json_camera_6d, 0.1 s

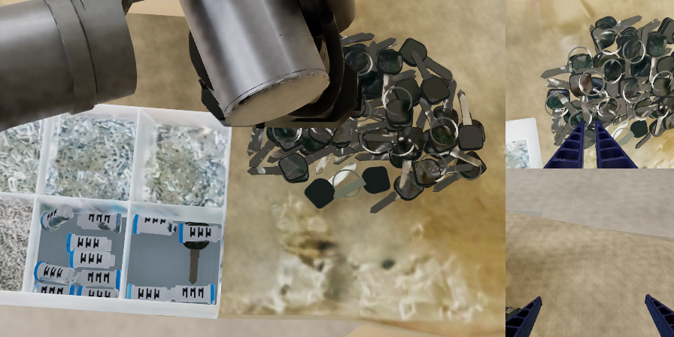R 301 -162 802, -20 -63 75, 98 -19 10, 103. L 37 -42 863, 16 14 98, 99 2 -17, 13. Camera 854, 6 -27 -96
{"right": {"position": [0.301, -0.162, 0.802], "rotation": [-0.081, -0.755, -0.651, 0.976, -0.192, 0.102], "gripper": 0.103}, "left": {"position": [0.037, -0.042, 0.863], "rotation": [0.040, -0.990, 0.135, 0.985, 0.017, -0.169], "gripper": 0.013}}

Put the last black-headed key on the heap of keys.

{"right": {"position": [0.301, -0.162, 0.802], "rotation": [-0.081, -0.755, -0.651, 0.976, -0.192, 0.102], "gripper": 0.103}, "left": {"position": [0.036, -0.042, 0.863], "rotation": [0.040, -0.990, 0.135, 0.986, 0.017, -0.168], "gripper": 0.012}}
